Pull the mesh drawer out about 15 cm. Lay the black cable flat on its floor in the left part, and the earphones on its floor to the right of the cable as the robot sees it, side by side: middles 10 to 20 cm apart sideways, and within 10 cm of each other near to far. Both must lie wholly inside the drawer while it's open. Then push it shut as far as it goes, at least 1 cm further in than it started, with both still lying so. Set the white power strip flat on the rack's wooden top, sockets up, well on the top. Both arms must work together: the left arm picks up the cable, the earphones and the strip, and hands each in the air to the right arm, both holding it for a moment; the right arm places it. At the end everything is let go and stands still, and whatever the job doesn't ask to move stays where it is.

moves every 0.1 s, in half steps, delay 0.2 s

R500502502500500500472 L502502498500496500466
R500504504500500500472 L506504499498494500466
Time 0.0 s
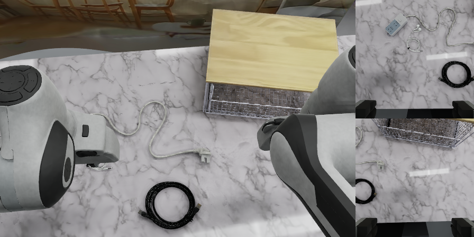C563 R563662316500600499600500506078e570577201 L449662308497600499600503506078e461576194

R501510512502500500487 L514510495496484500481
R500516520504502500509 L523518492494476497500
R501526530 L535528487490466497507
R501538536504502500500 L546538482486456495500
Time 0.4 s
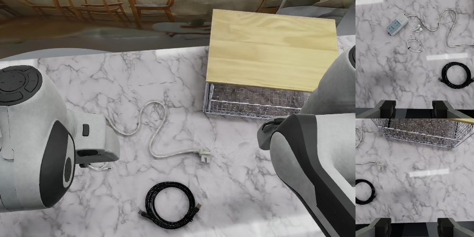C563 R563661317500600501600500506050e570576202 L450662308497600499599503511045e461576194

R502552546504504500500 L552546479485450493500
R503562555504504500500 L552550479483448492500
R504570563504506500500 L552552479483446490500
R505576571504508500500 L550554479481446490500
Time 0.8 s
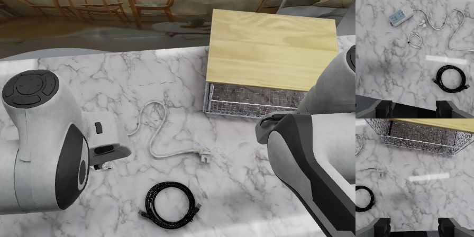C563 R562665323499600506600500506050e570575207 L456667306500600495594502533045e462575195

R505578575506508501500 L550556481483444490500
R505578579506508501500 L550556481483444490500
R505576581506508501500 L550560483485444489500
R504574583506510501500 L550562485487444489500
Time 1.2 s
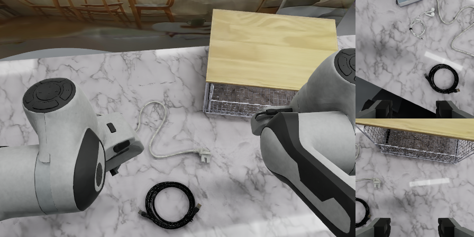C563 R562674332499599512600501504050e569571220 L464673303506599489582501557045e463574198

R506574585506510501500 L550566485489444489500
R506574585508510501500 L552568485489444487500
R504574583510508501500 L552570485489446487500
R505574581512508501500 L554572483491446487500
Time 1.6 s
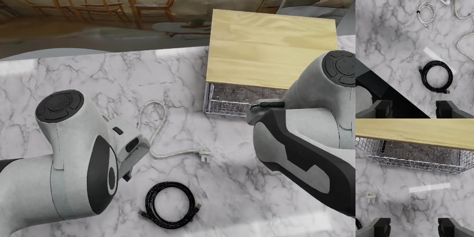C563 R563682342499598518600501502050e568570235 L471680300515598487563500578045e464573201

R505570577514508503500 L556574483491446487500
R505568575516510503500 L556576481491446487500
R503564571518510504500 L554580481493446487500
R504564567520510504500 L554582481493444487500
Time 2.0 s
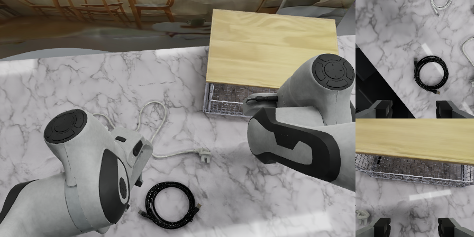C563 R563690352499597526600501500050e567571250 L479689299526596490539499592045e464572206

R502560562522510504500 L552586481493444487500
R502558560524510506500 L552586479493446489500
R503554555524510506500 L550590479493446489500
R503550551522510504500 L548590478493448491500
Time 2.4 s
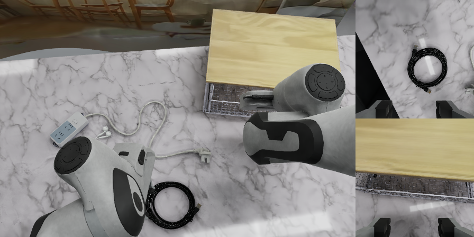C563 R563696361498592538600503497050e567574262 L487698297536593498512497599045e463571214

R502542538514506503500 L534572483494466495500
R501536532512504503500 L527566486494472497500
R501528528510504503500 L527556494496472496500
R502524524510504503500 L528552499498474496500
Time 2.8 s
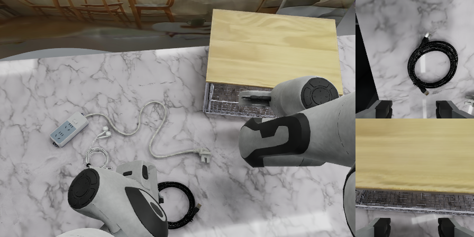C563 R563701366498588547600505495050e567578271 L493708293540591506489499599045e464570226

R502524520508504503500 L524548498498480498500
R500524518506504503500 L522544498498484500500
R499524516506504503500 L518540498498486500500
R499522516504504502500 L518536498498488500500
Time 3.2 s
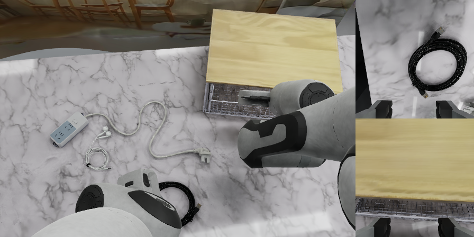C563 R564702368498586551600505495050e567579274 L496713293543590512476499597045e466571235

R499522516504504502500 L516534498498488500500
R499520514504504502500 L514532497498490500500
R499520514504504502500 L514530495498490502500
R499522514504504502500 L514530495496490502500
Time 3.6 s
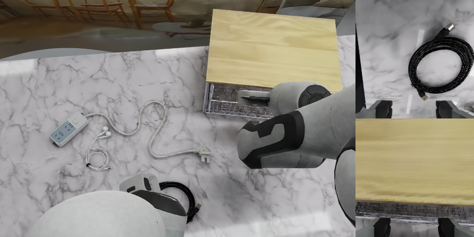C563 R564703369498585553600506495050e567580276 L498716293544589515469499595045e468572241

R499520512 L513526495496494502500
R499520510 L508522497
R499518510 L506518497
R499516508 L504514498
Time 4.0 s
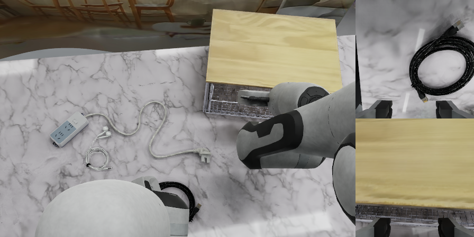C563 R564704370498584554600506495050e567581277 L499718292544588516466500594045e469572244

R499516508 L504512498
R499516508 L504512498
R499512506 L504512498
R502506504 L504510498
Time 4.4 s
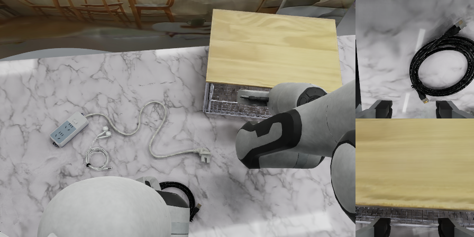C563 R563705370498584554600506493050e567582279 L499719292544589516465500594045e469573245

L502506498
hold
R500494498
R498496498
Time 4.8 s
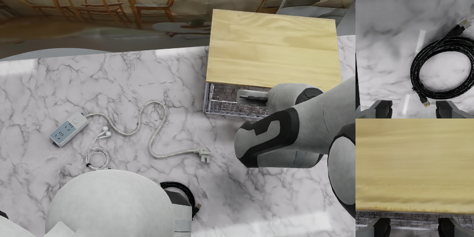C563 R564706371498584554599507493050e567583281 L499720292543589515466501594045e470573247

R498496496
R500496496
R500496496
R500496496
R500496496
R500496496
R500496496
R500498498 L500502500
L502506500
R500502500 L506522503
R500508504 L510538503
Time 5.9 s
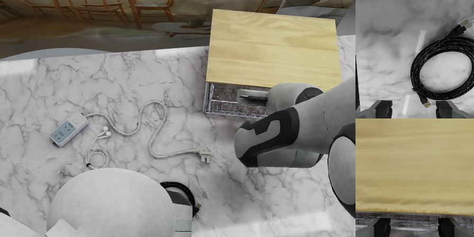C563 R564706371498584554599507493050e567583281 L499720292543589515465500594045e470574248

R499514508 L514558505
R499520510 L516570505
R499520512 L511566507
R499528516 L507566509
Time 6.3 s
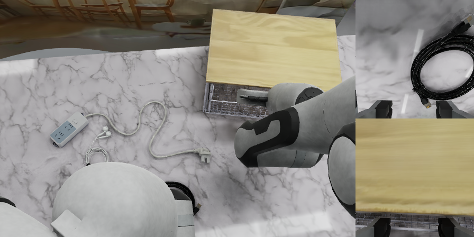C563 R564706371498584554599507493050e567583281 L501723292543589518465498594045e471575252

R498532518 L505558509
R498536522 L505552509
R500532522 L503540508
R500534524 L503536506
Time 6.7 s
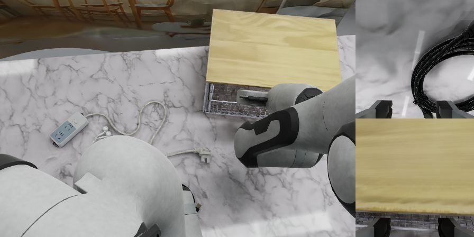C563 R564707371498584554599507493050e567584281 L502730292542590516466499594045e473579261

R500534524 L501534506
R500534524 L501534506
R500534524 L501534506
R500534524 L501532506
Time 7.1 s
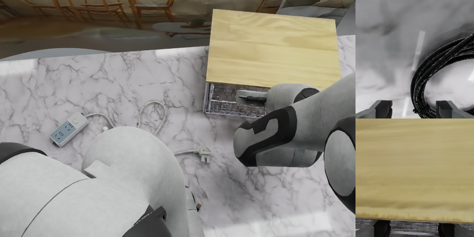C563 R563709372498584554599507493050e567585284 L502733292542590516466500594045e475581264

R500532522 L501530506
R500530520 L501526506
R498526518 L501522506
R499522516 L499520506
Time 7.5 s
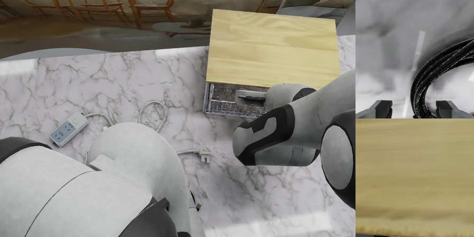C563 R563711373498584554599507493050e567587285 L502735292542590515466500594045e475583266

R499520516 L499518506
R499520516 L499516506
R499520514 L500512504
R499518512 L502506502
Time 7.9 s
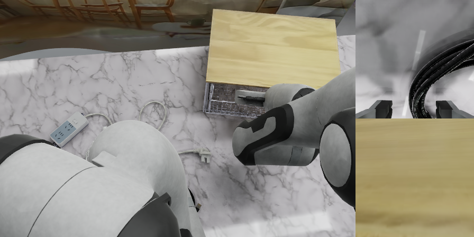C563 R563712374498584554599507493050e567588287 L502736293543589516465500594045e476584268

R499514510
R499508506
L500496500
L500496500
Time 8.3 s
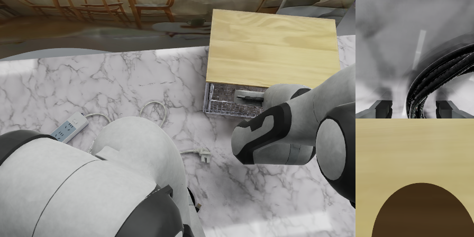C563 R563714376498584554600507493050e567589289 L502738293543589515465501594045e476585270

R500494498 L498496500
R500494496 L498496500
R500494496 L498496500
R500494496 L498496500
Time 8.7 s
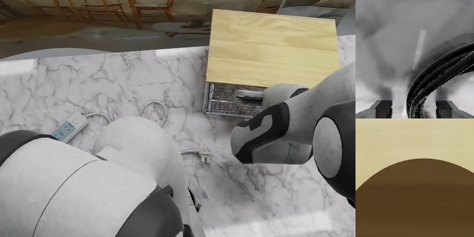C563 R563715376498584554600507493050e567590289 L502738293543589515466501594045e476585270

R500494496 L498496500
R500494496 L498496500
R500494496 L498496500
R500494496 L498496500
R501496494 L498496500502500500460
R501496490 L498496500502500500460
R500500482496500500500 L500496498502500500472
R499502472494500499500 L500496498500500500483
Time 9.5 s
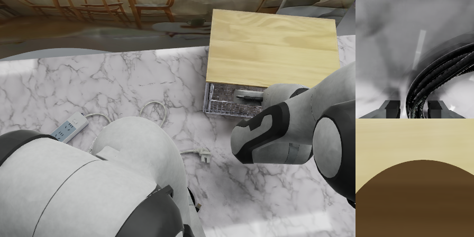C563 R563714376498584554600507493050e567590289 L502738293543589515465501594017e476585270

R496506457484500501500 L502496498500500500483
R495508445476500500500 L500496498500500500483
R494506433464500501500 L500494498
R493510419454502500500 L500492498
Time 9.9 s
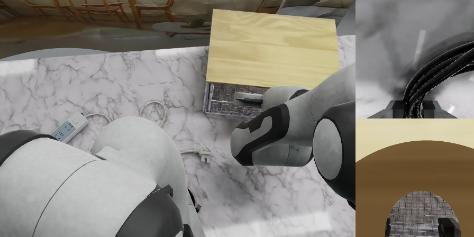C563 R563715373498586551600506493050e566588287 L502738293543589515465500594017e476585269

R492510409450502499500 L500488498
R491510401450502499500 L500484496
R490510393456502500500 L500478496
R490512387462502500500 L500474496
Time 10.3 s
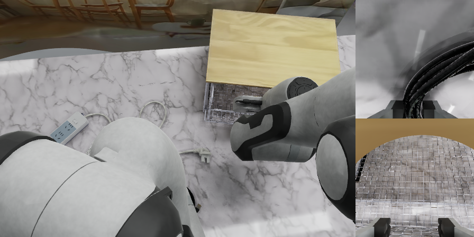C563 R562716364499595530600504491050e565584281 L502737293543589516466500594017e476584268

R489512382472504499500 L500466500498502500490
R489510378476504500500 L496460502498506500490
R493508405484504501500 L492466501
R494504413486502499500 L487460505498506500490
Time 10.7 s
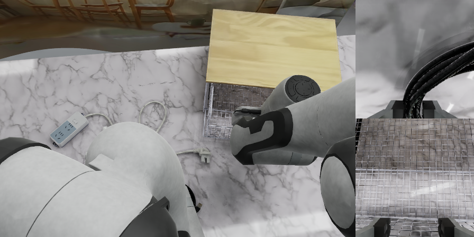C563 R560718350499599515600503490050e563580274 L503733293544588516466499594017e475582265

R495502419488502499500 L481454508498510500490
R495502427490502499500 L476446516498512498490
R496502435492502499500 L472438519498514496490
R498500452 L470434523501518494490
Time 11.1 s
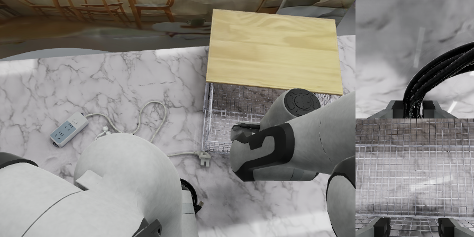C563 R559718340499599511599502490050e563577270 L502727294546588514472500596017e472578258

R499498464 L470432521501520492490
R502484474 L470434521501524490490
R502472480 L468434521501524490490
R502448482 L466436525501524490490
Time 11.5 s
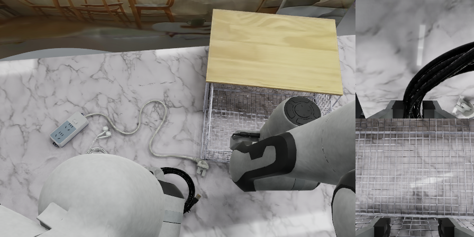C563 R559718336499600509599502490050e563576267 L499718298550586509482500598017e468573248

R499426484498500498500 L463438527499524490490
R490408483500492498500 L463442529499526492490
R480396482504484500500 L463444529499526492490
R468396481506474501500 L463450529499524492490
